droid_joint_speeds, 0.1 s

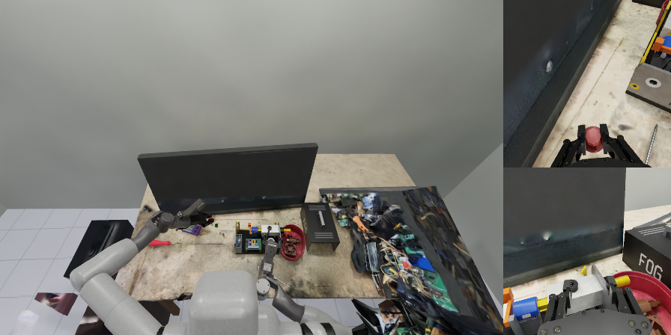R joints 7 32 -56 -123 28 9 -79, 436 -165 144, 96 -27 -5, -27 -96 0, 45. L joints -102 55 123 -86 -82 9 -28, 549 155 111, 43 -69 -57, -85 -53 0, 19. Camera -82 -40 1149, 70 -2 -72, -2 -100 1

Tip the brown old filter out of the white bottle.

[-0.16, -0.47, 0.10, 0.31, -0.50, 0.00, -0.03, 0.40, 0.00, 0.00, 0.00, 0.00, 0.00, 0.00, 0.00, 1.00]
